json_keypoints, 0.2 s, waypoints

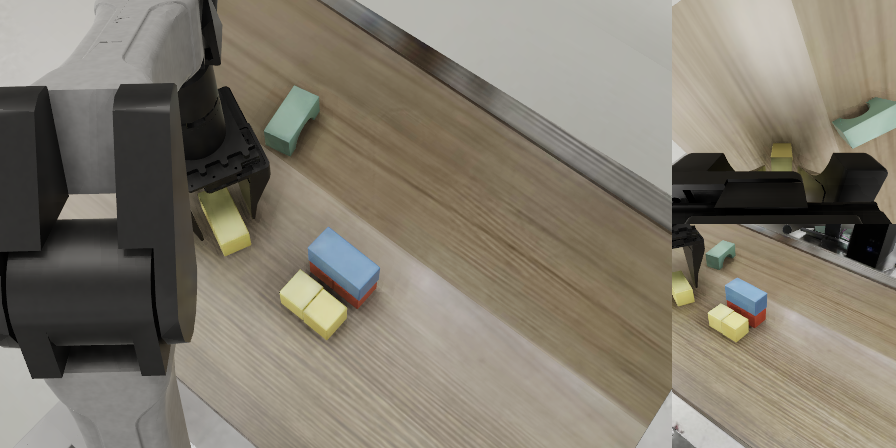R 251 197 26, -1 -1 -100, 91 -41 0, 50. Camera 49 -107 750, 33 28 -90, 64 -77 0
{"arm": {"points": [251.7, 198.1, 145.9, 218.9, 211.4, 26.1, 282.3, 182.6, 25.8]}}

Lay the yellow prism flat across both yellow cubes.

{"arm": {"points": [252.6, 198.4, 147.5, 220.4, 212.3, 27.6, 283.6, 183.6, 27.3]}}
